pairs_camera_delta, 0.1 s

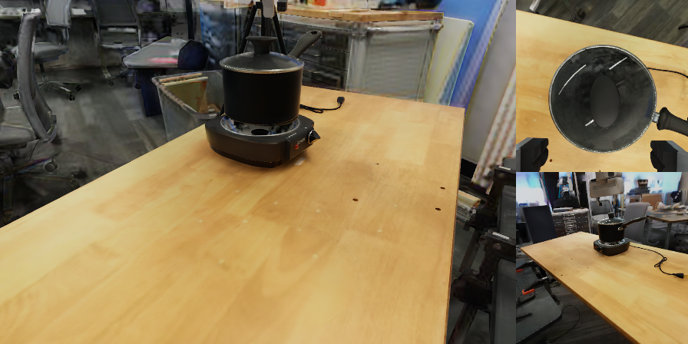R 33 -300 639, -1 86 51, 30 -48 82, 76. Camera 323, 1 -88 -47

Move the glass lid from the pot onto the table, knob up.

position x=-24 y=-12 z=+12 rotation rx=-2.5 ry=-1.3 rz=-0.8 grip=+2
